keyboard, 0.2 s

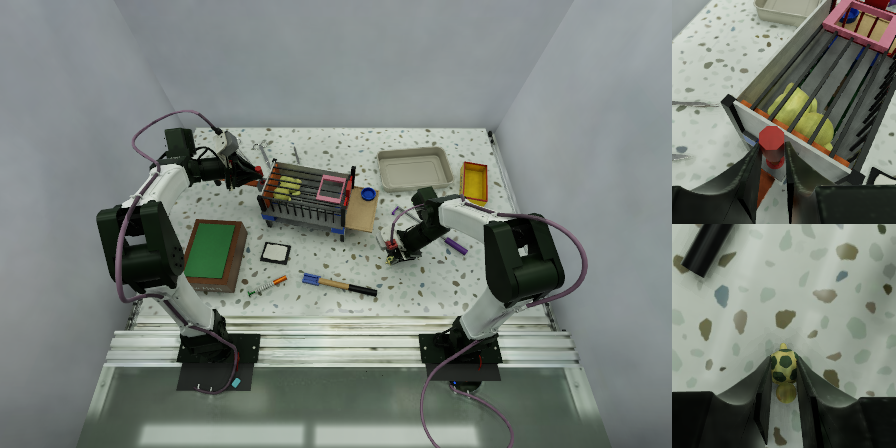R 160 830 349, -67 71 -21, -35 -4 94, 19. L -215 680 541, 90 25 35, 37 -1 -93, 17. Camera 860, 0 87 49, 100 0 0

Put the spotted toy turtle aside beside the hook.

R> f1 x19 L> x17
